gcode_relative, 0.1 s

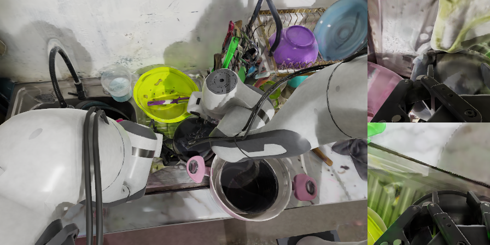R 452 -156 55, 10 -17 -98, -94 -33 -4, 45. L 399 -4 31, 10 -65 -76, 93 33 -16, 66. Camera 117 53 809, 44 -11 -89, -13 -99 6

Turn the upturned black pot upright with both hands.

T1 G91 G1 X-2.1 Y-2.6 Z7.2 A0.1 B-0.5 C0.0 S44.3
T2 G91 G1 X-2.2 Y-1.0 Z5.9 A0.2 B-0.2 C-0.1 S66.0
